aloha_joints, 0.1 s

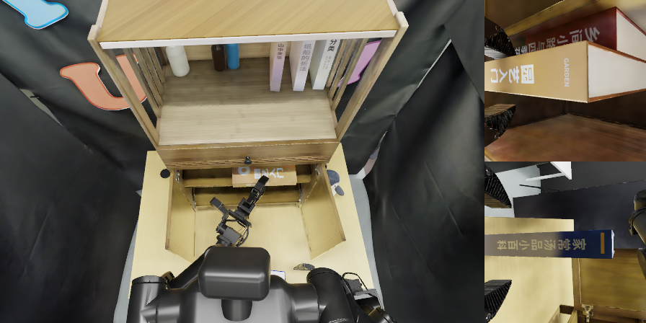R joints 24 -38 20 -51 -30 -69 75, 84 -225 127, 13 96 -24, 99 -13 0, 86. L joints -2 18 -51 -121 94 -18 16, 430 -108 418, 81 -58 1, 0 1 100, 58. Camera 24 -26 1427, 44 0 -90, -3 -100 -2
[-0.036, 0.308, -0.888, -2.116, 1.634, -0.319, 0.279, 0.55, 0.421, -0.666, 0.351, -0.898, -0.528, -1.204, 1.310, 0.81]

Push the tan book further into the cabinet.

[0.033, 0.334, -0.922, -2.169, 1.579, -0.346, 0.276, 0.51, 0.421, -0.666, 0.351, -0.898, -0.528, -1.204, 1.310, 0.81]
